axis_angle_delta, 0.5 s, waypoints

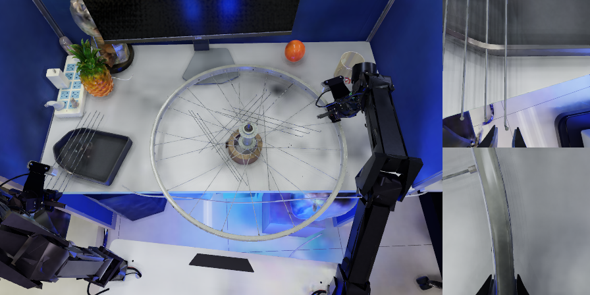R 530 -303 53, 25 13 -96, 45 -90 -1, 13. L 184 509 64, 48 -11 -87, -17 -98 3, 11. Camera 12 -14 886, 40 7 -91, 11 -99 -2

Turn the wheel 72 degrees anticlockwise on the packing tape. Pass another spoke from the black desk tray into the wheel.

right position: 0.0 0.0 0.0; rotation: -0.36 0.46 0.81 0.1; gripper: 0.0
left position: 1.4 -0.2 -1.3; rotation: 0.08 -0.83 -0.55 0.3; gripper: 1.0
